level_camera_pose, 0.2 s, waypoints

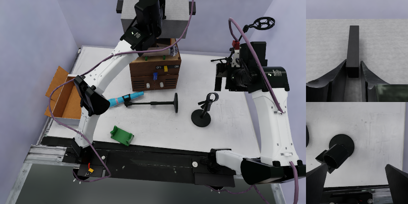R 322 535 419, 14 75 65, 99 -10 -9, 86. L 19 349 691, 5 -17 98, 100 -3 -5, 16. Camera 849, 2 85 53, 100 -2 0
R580634355514575565599490491086 L505587423505483598600497495016

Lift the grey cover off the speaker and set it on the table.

L497592428504484599600498495000
